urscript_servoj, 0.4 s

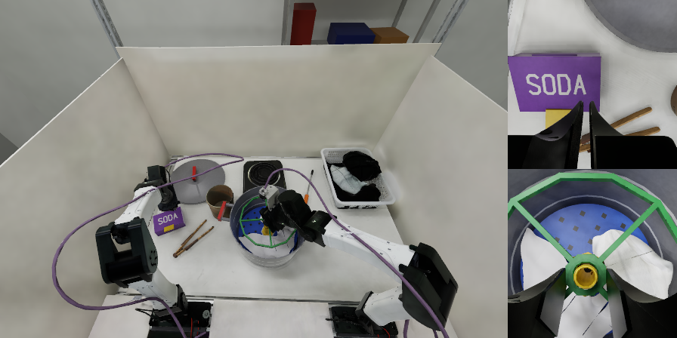R joints 46 88 61 -10 -3 -4, 295 7 163, 51 61 -60, 77 -64 1, 42. L joints 15 98 72 -36 -4 -8, 367 415 105, 41 19 -89, 42 -91 0, 5. Camera -75 35 873, 65 4 -76, 3 -100 -2
servoj([0.7994, 1.5370, 1.0598, -0.1676, -0.0522, -0.0640]) # right
rq_move(130) # right
servoj([0.2590, 1.7144, 1.2495, -0.6362, -0.0764, -0.1473]) # left
rq_move(239) # left

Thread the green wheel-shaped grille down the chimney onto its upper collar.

servoj([0.8016, 1.5379, 1.0792, -0.2112, -0.0469, -0.0671]) # right
rq_move(70) # right
